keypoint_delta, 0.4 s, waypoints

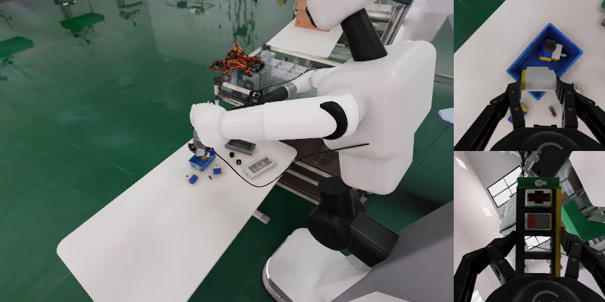R 90 601 836, -80 4 -60, 34 85 -40, 64. L -141 874 847, -12 91 40, 99 7 16, 48. Camera 997, 0 71 70, 100 0 0

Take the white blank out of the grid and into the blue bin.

R502499502508510493496483505 L499514514465506484496496497
